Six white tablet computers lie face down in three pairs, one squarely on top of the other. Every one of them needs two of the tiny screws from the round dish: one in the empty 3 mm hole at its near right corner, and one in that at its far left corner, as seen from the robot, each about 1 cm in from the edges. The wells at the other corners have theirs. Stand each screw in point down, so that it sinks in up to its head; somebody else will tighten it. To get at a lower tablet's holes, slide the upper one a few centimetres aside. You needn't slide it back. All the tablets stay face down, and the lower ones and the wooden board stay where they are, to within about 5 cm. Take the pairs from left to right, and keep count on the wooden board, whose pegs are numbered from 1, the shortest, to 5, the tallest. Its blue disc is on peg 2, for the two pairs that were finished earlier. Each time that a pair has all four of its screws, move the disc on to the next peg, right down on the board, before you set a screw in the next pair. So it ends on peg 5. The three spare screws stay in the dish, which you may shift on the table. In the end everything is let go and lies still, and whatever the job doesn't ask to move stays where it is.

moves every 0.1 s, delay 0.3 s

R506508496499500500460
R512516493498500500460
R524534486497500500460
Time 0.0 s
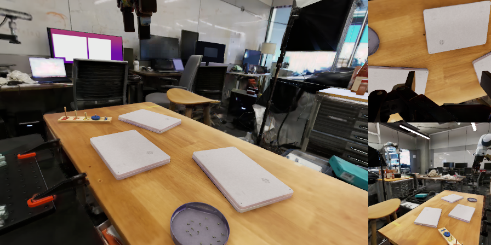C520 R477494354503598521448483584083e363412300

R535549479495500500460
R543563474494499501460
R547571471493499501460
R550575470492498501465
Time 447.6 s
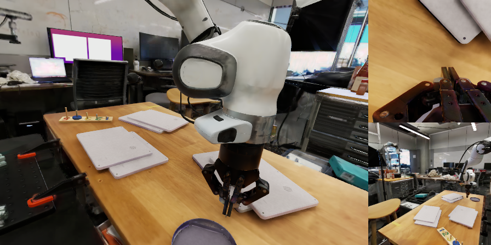C520 R531574325500600500592501461002e446433351

R500493506502461500498
R500492506503457500498
R500492505504456500498
R499492505505455500498
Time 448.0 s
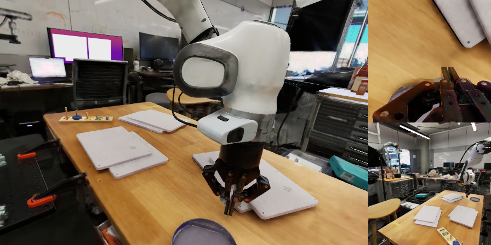C520 R531574326499600498599501486002e446433350

R499492505506455501498
R498492505507455502498
R498493505508455503498
R497493506508455505498
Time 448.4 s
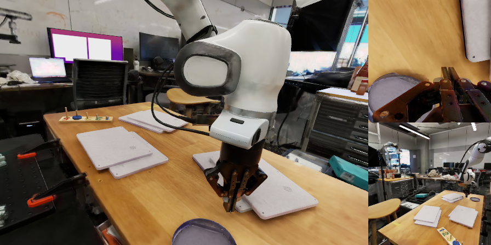C520 R532573327499600500596501529002e446431346

R497493506509454507498
R497494507508454508498
R498494506508455509498
R498496506507455510498
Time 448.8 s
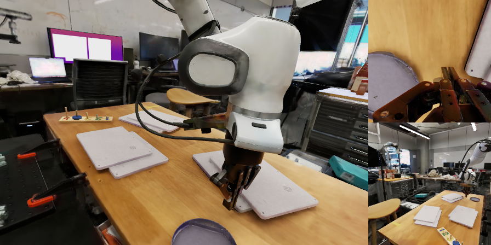C520 R532573328496600503578501563002e447431342

R499498505506455511498
R500501504505455512498
R501503504504456512498
R501504503503456513498
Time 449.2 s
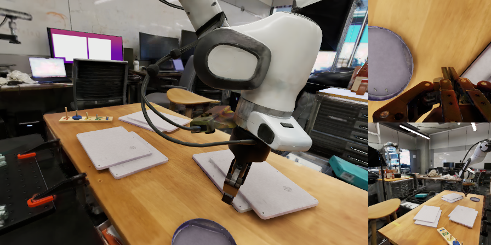C520 R531570330484599505537501593002e449432338

R502505503501456513498
R502504502500456514498
R502504502499456514498
R502503502498456514498
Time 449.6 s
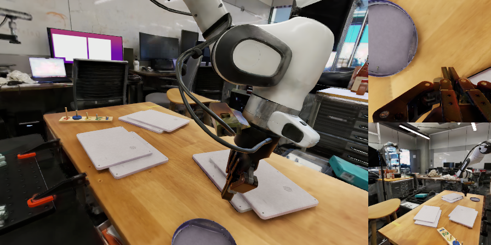C520 R530570331473596496494502600002e452435338

R502503502496456514498
R502502503494456513498
R502502504493456513498
R502501504492457512498
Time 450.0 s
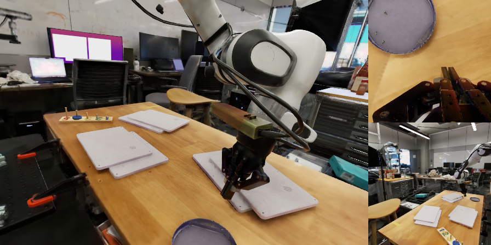C520 R531570331467592480453502588002e454440341

R501500503490457512498
R500500502489457511498
R499500501488457510498
R498500501488457508498
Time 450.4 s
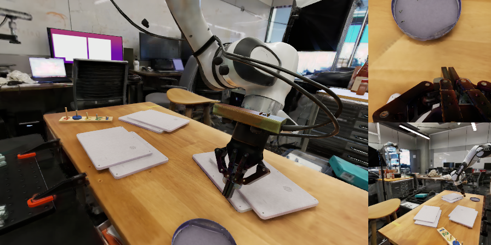C520 R532571333471587461423503564002e455442345

R497501500488457506498
R496499499488457505498
R493497499487458504498
R492494499487458503498
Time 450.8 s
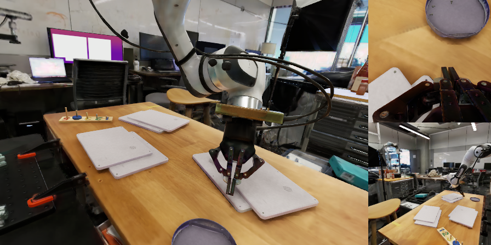C520 R534571334487579440403503525002e452443352

R491493500488459502498
R489492500489461500498
R488493500491468499498
R487493499493474499498
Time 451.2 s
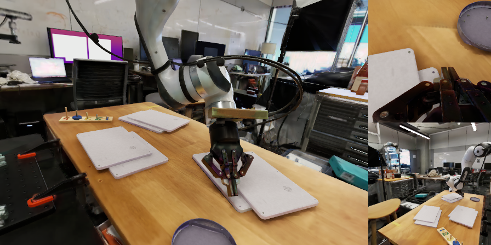C520 R537572335519567428403502475002e447441359

R488494499496484499498
R489494498499492500498
R491494498500497500498
R493493498
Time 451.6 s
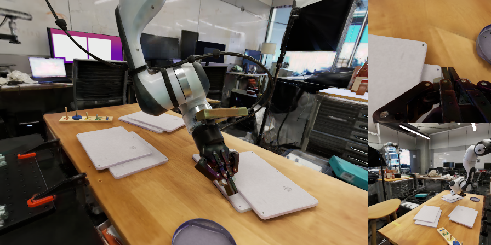C520 R536572336542560432415500447002e443438363

R494494498
R494495498
R494495498
R496497499
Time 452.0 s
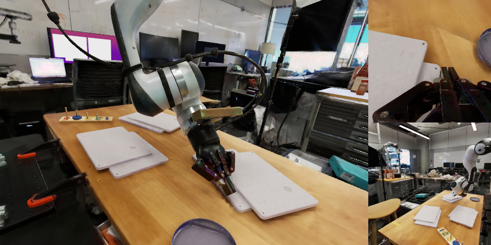C520 R535571336544559432416499445002e442437363

R498498500
hold
hold
hold
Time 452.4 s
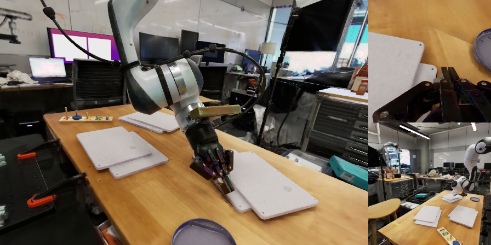C520 R534570335544560433416500445002e441435363

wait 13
R510503495
R519504491
R523506489499500500498
R524508488
R519508490498499500498
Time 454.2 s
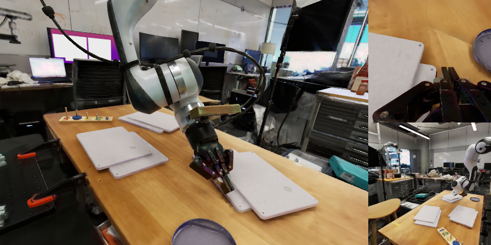C520 R535570335544559433416500445002e441436363

R515508493
R510506497
R506505499499499501498
R505504500499499500498
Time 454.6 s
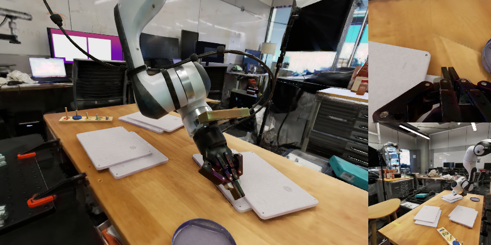C520 R540571332545557432416501446002e444439363

R503503500
R503502500498500500498
R502501500
R502501500498500499498
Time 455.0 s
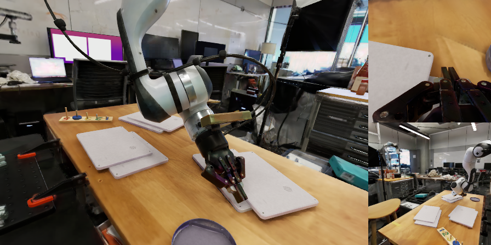C520 R541573332545557431416500445002e445441364

hold
R501500500497500498498
R501500500497500498498
R500500500497500498498
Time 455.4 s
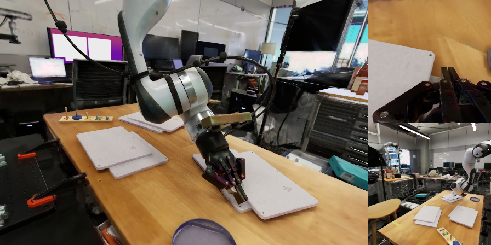C520 R542573332545557431417500445002e445442364

R500500500497500498498
hold
R500500500
R500501500498500499498
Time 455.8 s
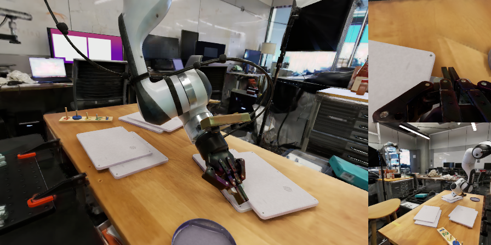C520 R542573332547554430417500445002e445443365

hold
hold
R499501500498500499498
R499501500
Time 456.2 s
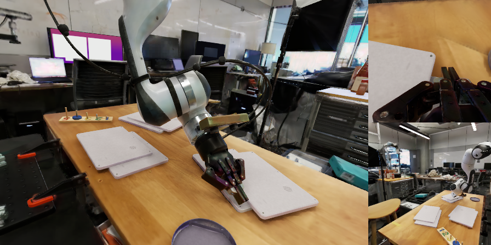C520 R542573332547552429417500445002e445443366

R499501500498500499498
hold
R500501500498500499498
hold
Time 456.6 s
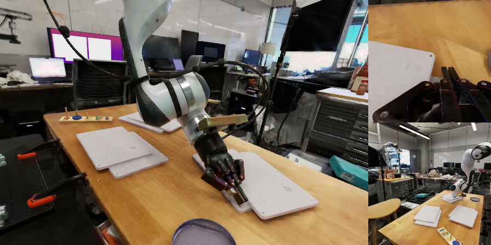C520 R542574332548550428417499445002e445444367

R501501500498500498498
R500501500
hold
R500501499498500499498
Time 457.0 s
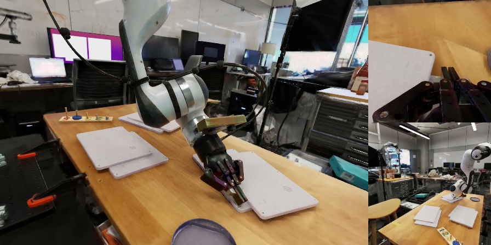C520 R542574332548549427417499445002e445445368

hold
R501501499498500499498
hold
R500501500498500499498
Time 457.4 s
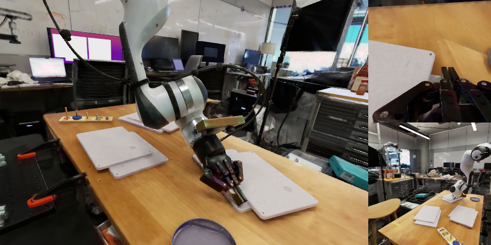C520 R542574332549547426417500445002e445446369

R499501500
R499502500498500499498
R500502500
hold
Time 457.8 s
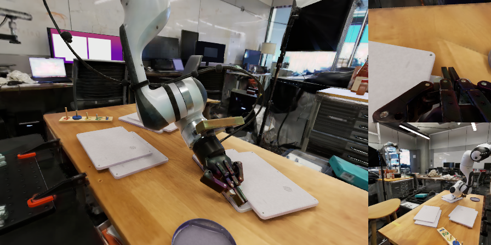C520 R542575332549545426417499445002e445447370

hold
hold
hold
hold
